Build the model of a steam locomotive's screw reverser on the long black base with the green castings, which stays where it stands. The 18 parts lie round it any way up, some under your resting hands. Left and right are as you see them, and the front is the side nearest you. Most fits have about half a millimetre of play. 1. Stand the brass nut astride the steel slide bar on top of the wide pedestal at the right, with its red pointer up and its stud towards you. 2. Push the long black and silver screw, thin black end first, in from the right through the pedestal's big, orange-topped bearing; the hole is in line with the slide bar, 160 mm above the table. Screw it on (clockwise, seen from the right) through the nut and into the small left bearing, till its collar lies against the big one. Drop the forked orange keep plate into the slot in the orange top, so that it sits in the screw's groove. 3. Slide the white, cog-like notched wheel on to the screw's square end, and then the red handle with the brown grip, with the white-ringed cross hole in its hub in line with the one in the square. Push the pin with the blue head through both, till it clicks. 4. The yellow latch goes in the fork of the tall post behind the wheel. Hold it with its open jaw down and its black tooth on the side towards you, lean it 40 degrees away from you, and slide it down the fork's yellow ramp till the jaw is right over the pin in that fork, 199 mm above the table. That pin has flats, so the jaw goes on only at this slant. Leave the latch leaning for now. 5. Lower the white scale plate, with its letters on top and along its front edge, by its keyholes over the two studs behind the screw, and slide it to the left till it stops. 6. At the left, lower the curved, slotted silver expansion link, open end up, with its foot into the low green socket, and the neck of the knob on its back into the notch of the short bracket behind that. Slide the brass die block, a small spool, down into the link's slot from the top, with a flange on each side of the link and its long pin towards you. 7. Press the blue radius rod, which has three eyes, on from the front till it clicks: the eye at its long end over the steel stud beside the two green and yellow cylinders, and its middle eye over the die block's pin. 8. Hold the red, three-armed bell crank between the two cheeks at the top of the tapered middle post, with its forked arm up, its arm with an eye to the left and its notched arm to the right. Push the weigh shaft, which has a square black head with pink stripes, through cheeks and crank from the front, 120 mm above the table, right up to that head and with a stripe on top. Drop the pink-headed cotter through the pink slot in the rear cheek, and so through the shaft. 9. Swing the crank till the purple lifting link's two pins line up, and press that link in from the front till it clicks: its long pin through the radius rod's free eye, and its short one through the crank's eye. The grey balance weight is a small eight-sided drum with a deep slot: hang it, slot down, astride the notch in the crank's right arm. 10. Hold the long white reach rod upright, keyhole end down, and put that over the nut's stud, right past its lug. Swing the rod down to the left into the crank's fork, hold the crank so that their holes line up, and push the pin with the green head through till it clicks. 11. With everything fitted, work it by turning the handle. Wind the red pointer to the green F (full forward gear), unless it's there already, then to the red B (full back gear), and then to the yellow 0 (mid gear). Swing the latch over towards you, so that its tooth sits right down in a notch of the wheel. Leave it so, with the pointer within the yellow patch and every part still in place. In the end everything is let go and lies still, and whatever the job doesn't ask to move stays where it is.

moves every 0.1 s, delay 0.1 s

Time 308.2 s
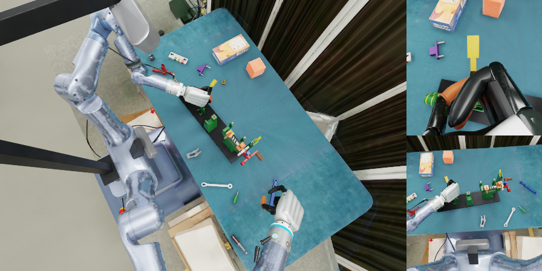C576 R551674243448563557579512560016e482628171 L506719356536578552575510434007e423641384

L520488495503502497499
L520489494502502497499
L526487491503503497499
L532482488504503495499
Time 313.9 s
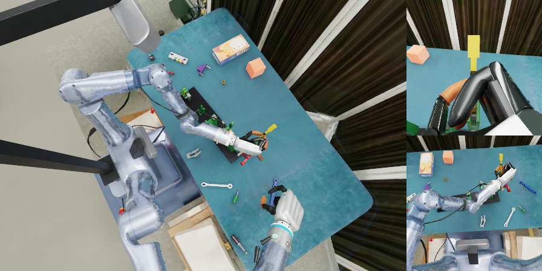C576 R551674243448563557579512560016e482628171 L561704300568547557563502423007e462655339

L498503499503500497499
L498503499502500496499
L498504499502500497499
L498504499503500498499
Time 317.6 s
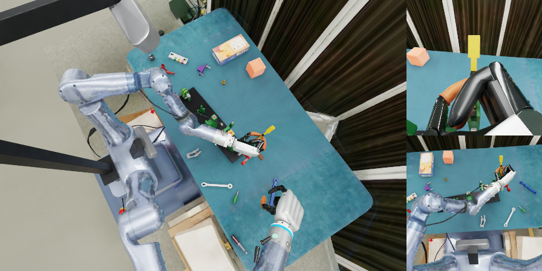C576 R551674243448563557579512560017e482628171 L560706300569543558563502423007e462659337

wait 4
L501500500501498498499
L502501500502496497499
L501502499501497498499
L500502498
L499501497
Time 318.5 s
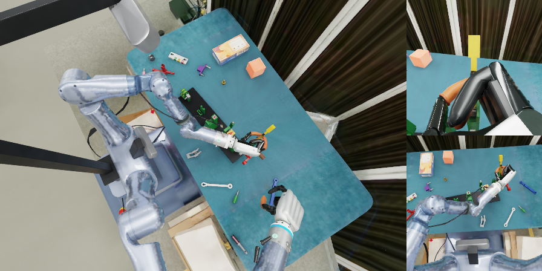C576 R551674243448563557579512560017e482628171 L561705300568539561566501425007e462661335

L499501497
L499501498
L499501498
L500501498
L500501498
L499502497
L498503497
L498504496
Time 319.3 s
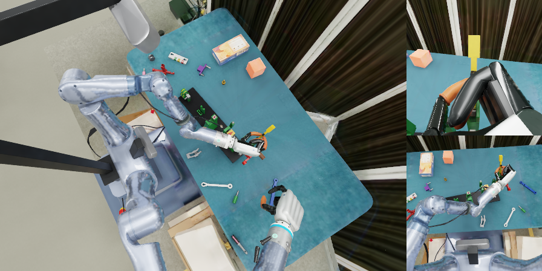C576 R551674243448563557579512560017e482628171 L561705300568539562567501425007e462661334

L497505496
L497506495
L497507495
L497507495
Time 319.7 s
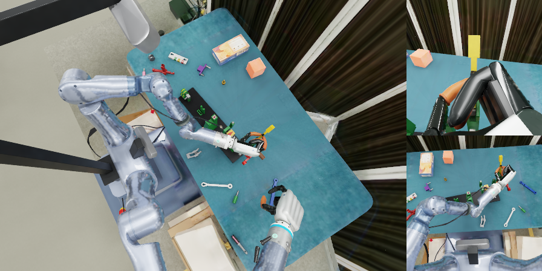C576 R551674243448563557579512560017e482628171 L560706300568539562567501426007e462662334

L497507495
L497507495
L496507494
L495509494
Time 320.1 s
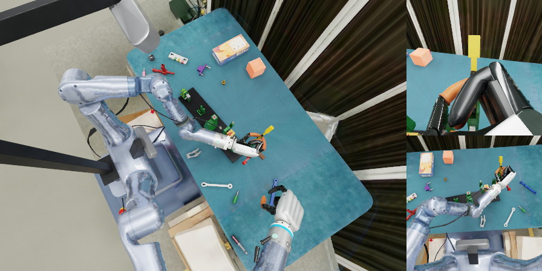C576 R551674243448563557579512560017e482628171 L560706300568539562567501426007e462662334

L494511493
L500500500500500500499
L500500500
L499500500
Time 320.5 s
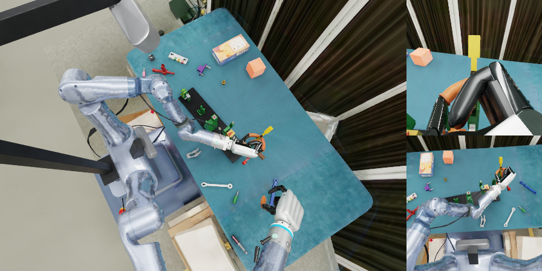C576 R551674243448563557579512560017e482628171 L559707299569538562567500426007e462663333

L498500500
L499500500
L501500501
hold
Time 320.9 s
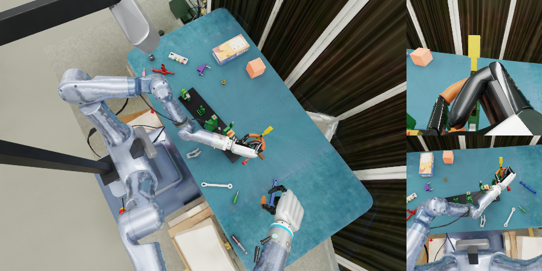C576 R551674243448563557579512560017e482628171 L559707299569538562567500426007e462663333

hold
hold
L502501499
L502502498500501502499
L500502497
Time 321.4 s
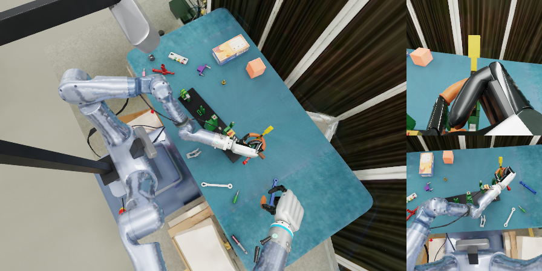C576 R551674243448563557579512560017e482628171 L559707299568538562567501426007e462663333

L499502497
L499503496
L498504496
L497505495
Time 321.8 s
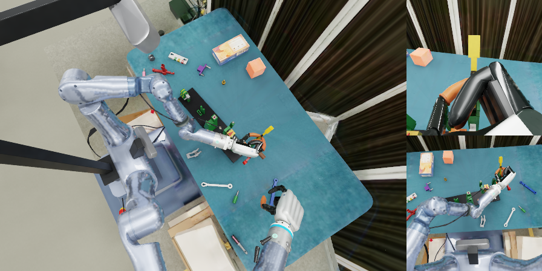C576 R551674243448563557579512560017e482628171 L560707299568539562567501426007e462662334

L500500500500500500499
hold
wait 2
L501499499
L502497498500502501499
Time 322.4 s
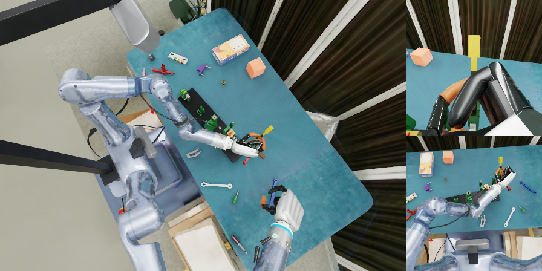C576 R551674243448563557579512560017e482628171 L560707299568539562567501426007e462663334

L500498499
L499498501
L499498501
L500498500
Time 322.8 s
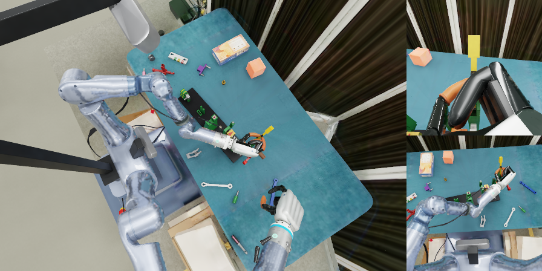C576 R551674243448563557579512560017e482628171 L560707299569540561566502425007e462662334

L500498500
L500498500
L500498501
L500498501
L500498500
L500498500
L499500500
L498502499
L497503498
L500500500
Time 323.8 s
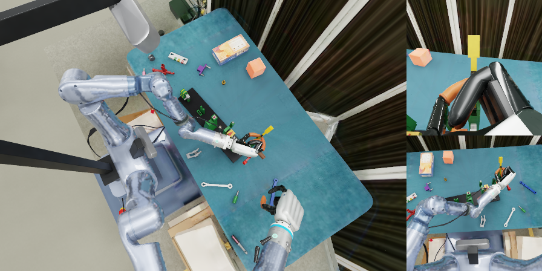C576 R551674243448563557579512560017e482628171 L559707299569539561566501425007e462662335

L500500500
hold
hold
hold
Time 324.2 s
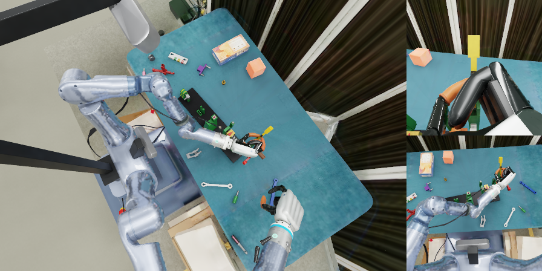C576 R551674243448563557579512560017e482628171 L559707299569539561566502425007e462662335

L500498501
L501497501
L501496500
L501496499
L501496500
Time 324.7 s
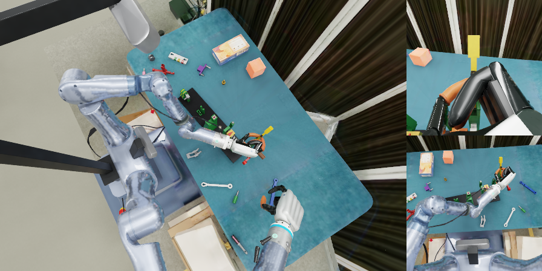C576 R551674243448563557579512560017e482628171 L559707299569540561566502425007e462661335

L501496500
L501497499
L500498499
L500498499
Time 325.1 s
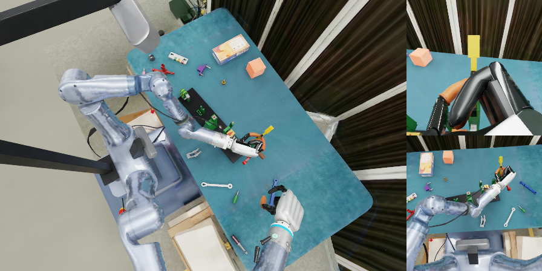C576 R551674243448563557579512560017e482628171 L559706299569540561566502425007e462661335

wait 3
L500500499
L499501498
L498502498
L498503498
L498504497
L498505497
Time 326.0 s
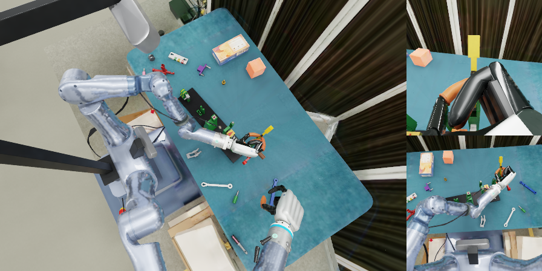C576 R551674243448563557579512560017e482628171 L559706299569539561566501425007e462661334

L496506496
L495508495
L500500500500500500498
L500500500
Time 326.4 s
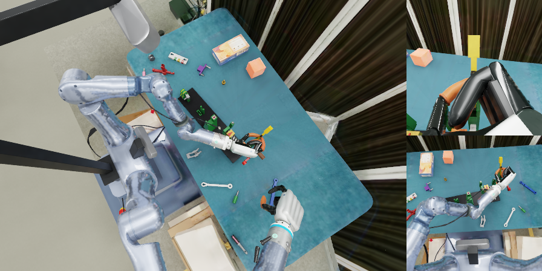C576 R551674243448563557579512560017e482628171 L559706299569538562567501425007e462662334

hold
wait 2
L501500500
L503500501500501502498
L504501502
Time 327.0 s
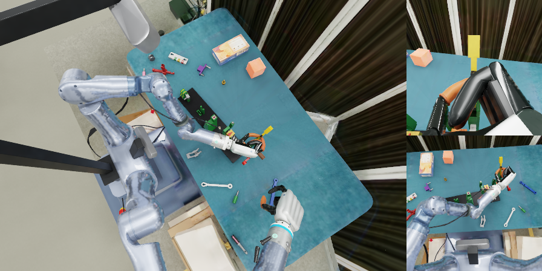C576 R551674243448563557579512560017e482628171 L559706299569539561566501425007e462662334

L504501502
L502501501
hold
hold
